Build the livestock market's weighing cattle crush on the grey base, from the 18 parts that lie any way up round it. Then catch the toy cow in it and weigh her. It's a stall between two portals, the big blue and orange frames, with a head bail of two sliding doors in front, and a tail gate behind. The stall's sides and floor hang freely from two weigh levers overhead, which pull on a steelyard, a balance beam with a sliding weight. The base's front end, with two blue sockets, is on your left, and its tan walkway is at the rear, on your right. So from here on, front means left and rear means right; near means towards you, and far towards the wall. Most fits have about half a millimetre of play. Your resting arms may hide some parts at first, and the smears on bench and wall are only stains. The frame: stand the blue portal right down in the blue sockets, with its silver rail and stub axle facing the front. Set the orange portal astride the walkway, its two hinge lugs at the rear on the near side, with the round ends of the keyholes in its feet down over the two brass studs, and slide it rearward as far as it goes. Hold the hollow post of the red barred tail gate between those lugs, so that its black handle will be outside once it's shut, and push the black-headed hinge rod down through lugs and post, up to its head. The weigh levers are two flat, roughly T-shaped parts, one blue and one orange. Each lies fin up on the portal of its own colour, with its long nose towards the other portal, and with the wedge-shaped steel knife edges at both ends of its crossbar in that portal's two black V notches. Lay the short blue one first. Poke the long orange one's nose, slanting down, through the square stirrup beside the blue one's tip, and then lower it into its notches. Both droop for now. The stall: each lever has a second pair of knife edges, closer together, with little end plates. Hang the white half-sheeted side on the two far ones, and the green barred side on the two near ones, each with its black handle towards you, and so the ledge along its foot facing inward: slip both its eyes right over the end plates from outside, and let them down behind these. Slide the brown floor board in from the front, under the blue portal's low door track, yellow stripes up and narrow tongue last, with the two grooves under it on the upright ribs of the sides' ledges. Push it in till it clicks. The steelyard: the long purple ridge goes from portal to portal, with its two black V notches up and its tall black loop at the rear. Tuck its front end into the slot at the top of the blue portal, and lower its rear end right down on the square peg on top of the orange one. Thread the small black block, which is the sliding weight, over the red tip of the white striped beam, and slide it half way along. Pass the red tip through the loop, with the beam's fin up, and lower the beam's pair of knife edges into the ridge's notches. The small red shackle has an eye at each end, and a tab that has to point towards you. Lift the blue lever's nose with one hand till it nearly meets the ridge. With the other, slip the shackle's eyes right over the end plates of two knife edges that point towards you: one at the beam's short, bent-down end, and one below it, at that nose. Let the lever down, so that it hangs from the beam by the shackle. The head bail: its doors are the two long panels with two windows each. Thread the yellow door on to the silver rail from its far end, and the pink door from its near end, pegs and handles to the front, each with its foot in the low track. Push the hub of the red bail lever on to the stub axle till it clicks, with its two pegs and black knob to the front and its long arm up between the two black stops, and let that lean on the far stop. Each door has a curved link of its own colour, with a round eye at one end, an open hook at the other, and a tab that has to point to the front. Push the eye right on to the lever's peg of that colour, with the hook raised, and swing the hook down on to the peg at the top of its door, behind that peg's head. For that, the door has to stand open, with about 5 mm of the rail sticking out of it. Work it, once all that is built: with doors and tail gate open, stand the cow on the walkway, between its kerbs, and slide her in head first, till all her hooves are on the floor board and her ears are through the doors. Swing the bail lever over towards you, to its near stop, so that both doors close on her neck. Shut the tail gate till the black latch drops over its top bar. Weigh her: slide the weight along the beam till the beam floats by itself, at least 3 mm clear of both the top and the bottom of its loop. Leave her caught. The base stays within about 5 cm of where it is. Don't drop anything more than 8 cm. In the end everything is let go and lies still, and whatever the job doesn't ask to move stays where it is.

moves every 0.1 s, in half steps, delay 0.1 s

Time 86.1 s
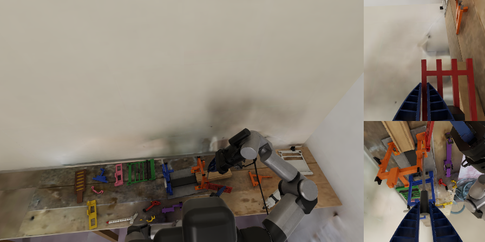C550 R527729361450586504492500400014e611694320 L553768353568500573500600500008e441768292

R502504500 L497500520502492500493
R502504498 L497500518500494500493
L495500512
L500498504
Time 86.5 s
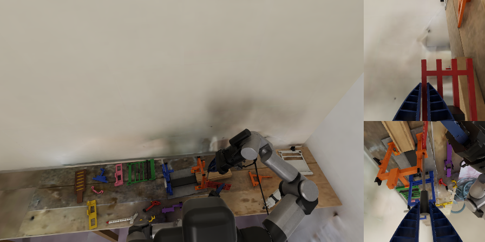C550 R527730361450586504491500400014e612695320 L552768356565500576500600500008e442768293

hold
hold
R498500500
R498500500500498502490
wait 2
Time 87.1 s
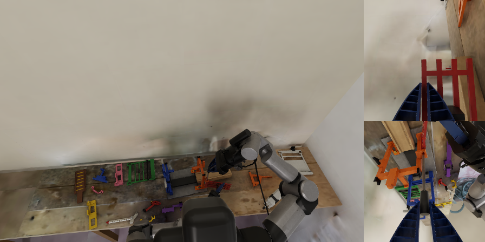C550 R527730360449586504492500400014e612695320 L552768357565500576500600500008e443768293

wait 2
R500502500
R500506500
R500508500
R500508498
R500508498
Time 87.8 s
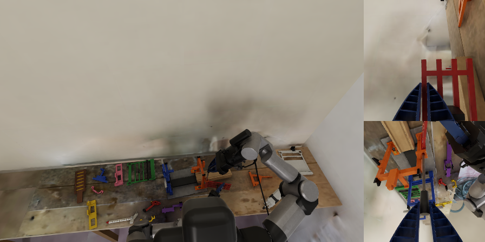C550 R527731361449586503492499400014e612695320 L552768357565500576500600500008e443768293

R500510500
R500510500
R500510500
R500510500
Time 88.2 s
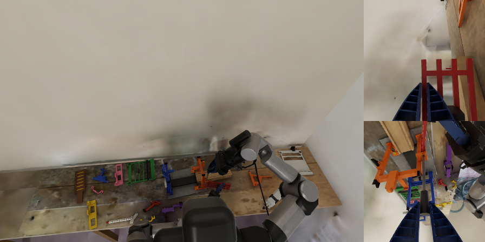C550 R527732361449586503492499400014e612696319 L552768357565500576500600500008e443768293

R500510500
R502510500
R502510500
R500510500
